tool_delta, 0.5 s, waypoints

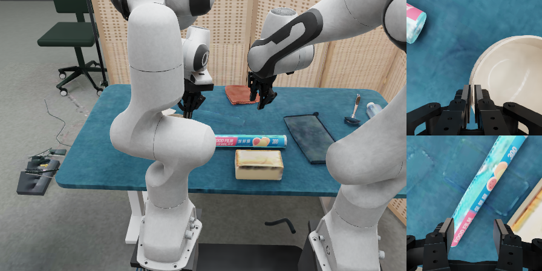R 186 589 938, -9 98 18, 46 20 -86, 40. L -62 698 1012, -15 98 -15, -87 -20 -46, 5. Camera 821, 0 62 78, 100 0 0

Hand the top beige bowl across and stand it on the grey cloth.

R500500500500500500501 L520449436504511441495
